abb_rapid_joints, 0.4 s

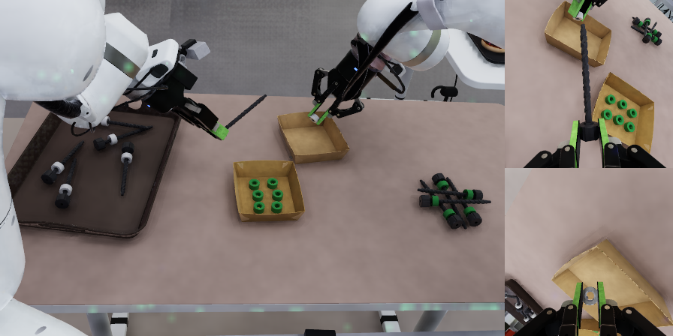R joints 9 29 17 -96 25 132 42, 629 -59 58, -3 48 -88, -56 -73 -39, 21. L joints -26 4 17 -129 -63 123 86, 514 169 98, 0 -74 -67, -78 -42 46, 25. Camera -256 197 709, 73 -10 -67, -7 -99 8
T_ROB_R: MoveAbsJ [9.3,28.8,16.6,-95.7,25.2,132.2,42.0], vmax, fine, tool0;
T_ROB_R: g_MoveTo 21.4;
T_ROB_L: MoveAbsJ [-26.3,4.3,16.7,-129.4,-62.9,123.5,85.7], vmax, fine, tool0;
T_ROB_L: g_MoveTo 25.3;

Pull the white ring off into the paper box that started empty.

T_ROB_R: MoveAbsJ [9.6,29.0,16.1,-96.9,24.5,134.2,41.5], vmax, fine, tool0;
T_ROB_R: g_MoveTo 3.5;
T_ROB_L: g_MoveTo 0.0;
